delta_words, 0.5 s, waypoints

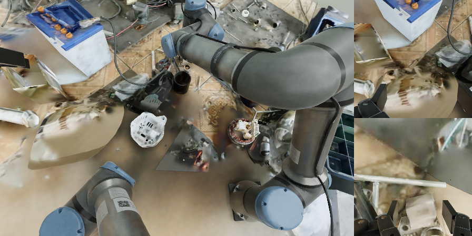R 94 722 595, 0 100 0, 97 0 -24, 59. L -365 343 246, -3 88 48, 100 -1 7, 88. Camera 757, 6 94 34, 100 -7 0

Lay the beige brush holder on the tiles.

R down 8 tipaway 0 close 3
